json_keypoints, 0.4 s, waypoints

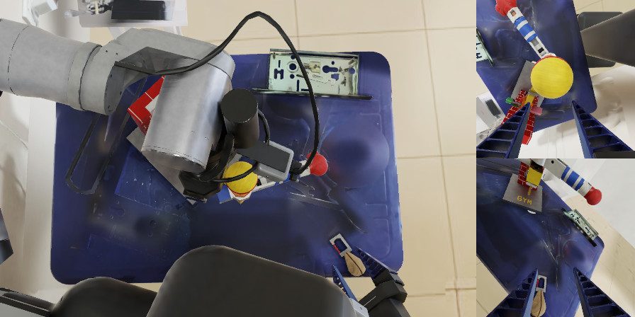R 202 -174 151, 65 59 -48, 75 -45 47, 52. L 267 72 318, -5 -11 -99, -100 0 5, 60. Camera 138 -1 1166, 18 5 -98, 28 -96 0
{"right": {"points": [123.5, -244.7, 208.6, 174.8, -157.7, 134.4, 229.0, -190.4, 168.5]}, "left": {"points": [273.0, 85.3, 436.7, 226.8, 72.2, 319.8, 306.3, 72.0, 315.5]}}

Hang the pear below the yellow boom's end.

{"right": {"points": [148.3, -232.4, 207.3, 178.5, -169.7, 103.2, 237.6, -205.1, 123.8]}, "left": {"points": [303.0, 111.3, 428.6, 249.5, 96.1, 314.9, 323.9, 65.7, 312.4]}}
